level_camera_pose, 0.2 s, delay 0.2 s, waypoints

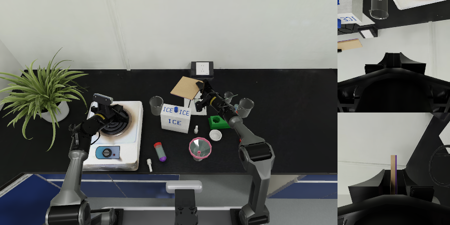R 140 766 701, -47 17 87, 21 97 -7, 8. L -228 698 515, 31 50 81, -94 0 35, 0. Camera 998, -1 82 57, 100 2 0
R535692425453517587521597493008 L443674379531550581406500535000

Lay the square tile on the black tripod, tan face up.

R549706433461499592500600501000 L443675379531550581407500536000
